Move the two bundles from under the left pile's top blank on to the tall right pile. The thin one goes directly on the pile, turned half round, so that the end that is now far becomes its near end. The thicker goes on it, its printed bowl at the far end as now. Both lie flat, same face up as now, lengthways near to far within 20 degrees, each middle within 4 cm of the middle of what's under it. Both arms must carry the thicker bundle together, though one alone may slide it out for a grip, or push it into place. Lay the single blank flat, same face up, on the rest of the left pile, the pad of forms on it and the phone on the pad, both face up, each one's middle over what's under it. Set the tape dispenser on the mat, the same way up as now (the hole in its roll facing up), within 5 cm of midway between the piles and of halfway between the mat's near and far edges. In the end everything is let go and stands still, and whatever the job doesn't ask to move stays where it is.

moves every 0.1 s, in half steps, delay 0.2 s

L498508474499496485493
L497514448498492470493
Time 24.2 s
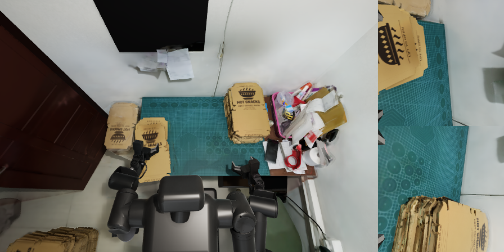C569 R576767300480557580597501524107e567735175 L443764326517555582598497482107e425761208

L492524432493488464488
L490524431493488464492e530444394
L489524433495488466488e514432397
L484532431492488468492
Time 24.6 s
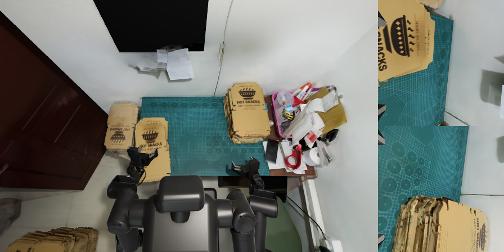C569 R576767300480557580597501524107e567735175 L443766317525550583596474486097e432756195

L490530429491490465488
L488530430493490466491e487410420
L490528431493488466487e486408430
L493532428490490467491
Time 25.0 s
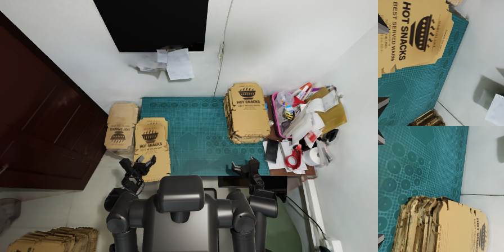C569 R576767300480557580597501524107e567735175 L442769304532545584586450494084e434741177

L495528428493492466488
L492526432493490464492e491424463
L492528432493490466488e487430470
L496528431493490466492
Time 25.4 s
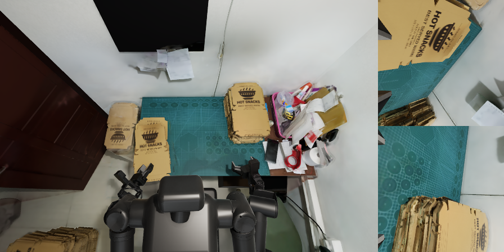C569 R576767300480557580597501524107e567735175 L441773289538537585568427502068e433723165

L496526431493490464488
L496524433493490464491e479448487
L493526434493490466488e463450490
L498528432493492466492
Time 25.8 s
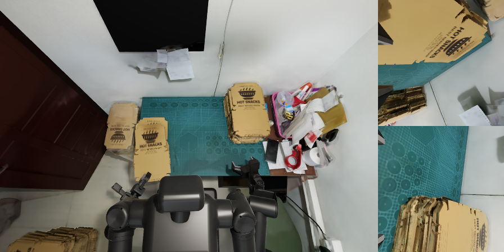C569 R576767300480557580597501524107e567735175 L440777278540530587549413507056e433713161

L499534442494492468491
L497540453495492471494e460496505
L498552470496494475495e447514513
L501564477495496477500
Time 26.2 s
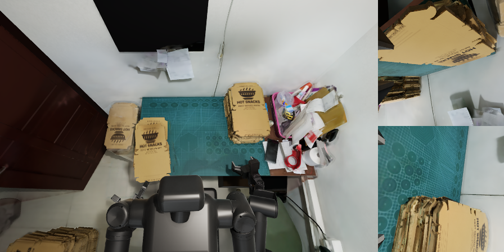C569 R576767300480557580597501524107e567735175 L439783265540521589523403513043e427709161

L504556499498496482500
L506550513498496487500e464546524
L510532531501498492500e457538526
L517520536
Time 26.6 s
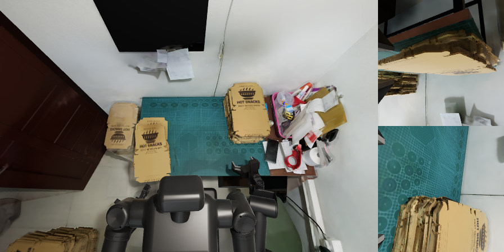C569 R576767300480557580597501524107e567735175 L439793263540519590511402516041e421714163

L514510532501500496500
L509506529
L509504524e471510516
L507500522e468506514
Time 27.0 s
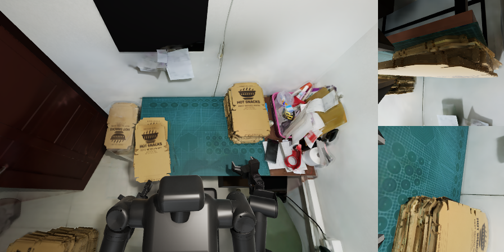C569 R576767300480557580597501524107e567735175 L441797270540517590507401515041e417720167

L510500514
L508498513
L506498515
L504498514e484504509
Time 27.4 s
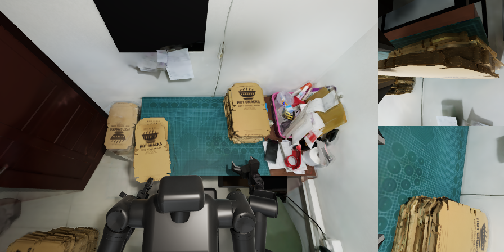C569 R576767300480557580597501524107e567735175 L443798273540517590507401516041e413722169

L504498514e482504511
L507500511
L504498506
hold
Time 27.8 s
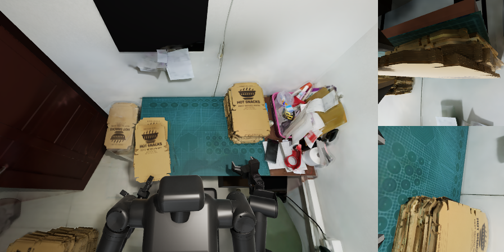C569 R576767300480557580597501524107e567735175 L444798276540517590507401515041e411723171

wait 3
L499504504
L497508508
L496512507499502502500
L498510506
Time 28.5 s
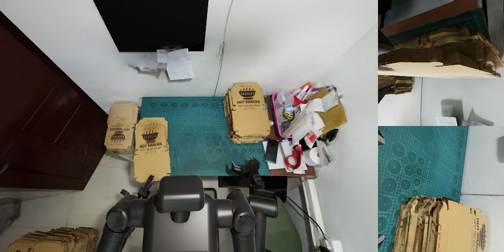C569 R576767300480557580597501524107e567735175 L443798277540517590507401515041e411724171

L499508504
L499508502
L500510500
L501510498
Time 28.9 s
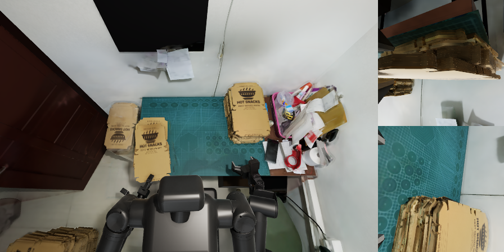C569 R576767300480557580597501524107e567735175 L443799278541517590508401515041e410726172

L501508498e491504508
L500508500e491504508
L500510500
L500500500
